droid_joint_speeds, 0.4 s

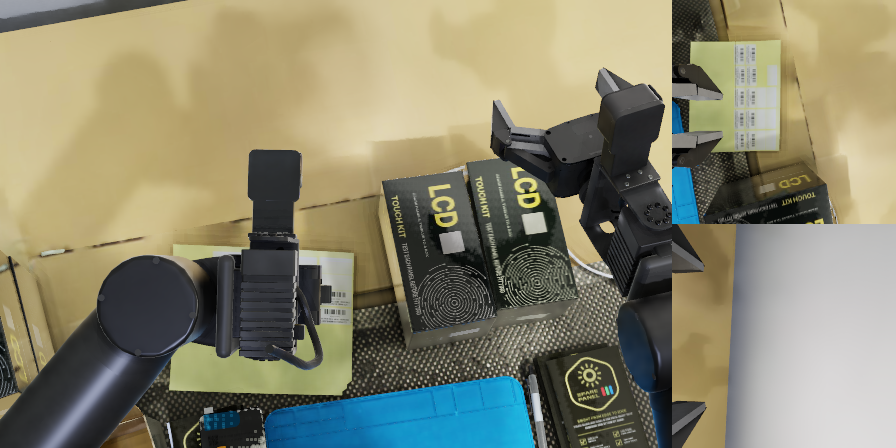R joints 0 -8 -1 -116 -9 41 6, 563 -227 256, 94 15 -29, 15 -99 -3, 107. L joints -38 28 -51 -100 125 52 90, 416 62 179, 27 -6 -96, -19 -98 1, 30. Camera 166 54 1139, 31 -5 -95, -17 -98 0

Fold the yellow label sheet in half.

[0.00, 0.00, 0.00, 0.00, 0.00, 0.00, 0.00, 0.00, -0.24, -0.15, -0.31, 0.31, 0.24, -0.12, -0.04, 0.72]
